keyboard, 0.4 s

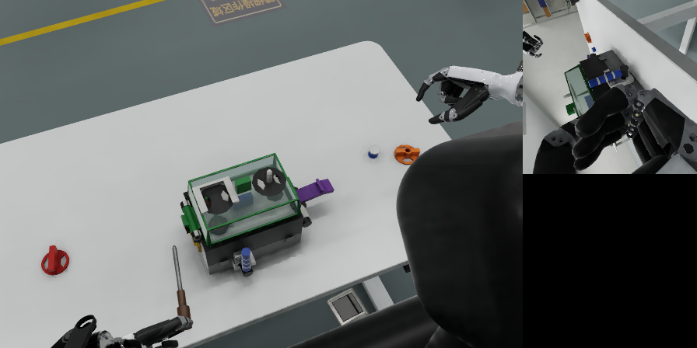R 302 726 634, -93 27 -23, -24 1 97, 48, tips -68 107 188, -74 176 204, -73 119 151, -92 124 140, -112 129 130. L -124 862 280, 58 28 76, -42 91 -2, 19, tips 49 116 185, 52 173 195, 53 126 143, 74 131 135, 94 134 126. Camera 968, 0 83 56, 100 0 0

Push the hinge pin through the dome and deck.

R> z5 L> d31 r3 w11 k2 q5 l5 x19
